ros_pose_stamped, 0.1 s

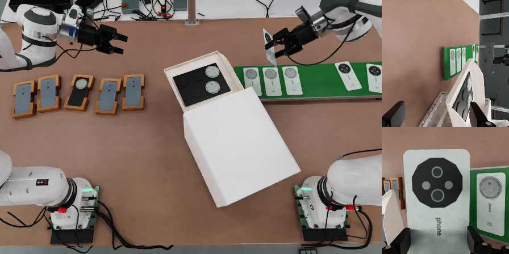R 546 -320 264, -1 70 -72, -1 -72 -70, 73. L 563 284 295, 0 -89 -46, -3 -46 89, 80. Camera -76 3 1047, 35 2 -94, -1 -100 -2
right_pose: {position: {x: 0.5463, y: -0.3203, z: 0.2643}, orientation: {x: -0.927, y: 0.005, z: 0.005, w: 0.376}}
right_gripper: {position: 0.0730}
left_pose: {position: {x: 0.5629, y: 0.2840, z: 0.2951}, orientation: {x: 0.854, y: -0.012, z: 0.010, w: 0.519}}
left_gripper: {position: 0.0805}

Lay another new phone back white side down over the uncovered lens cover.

right_pose: {position: {x: 0.5430, y: -0.2411, z: 0.3066}, orientation: {x: -0.892, y: 0.004, z: 0.006, w: 0.452}}
right_gripper: {position: 0.0634}
left_pose: {position: {x: 0.5547, y: 0.2333, z: 0.3421}, orientation: {x: 0.800, y: -0.007, z: 0.003, w: 0.600}}
left_gripper: {position: 0.0860}
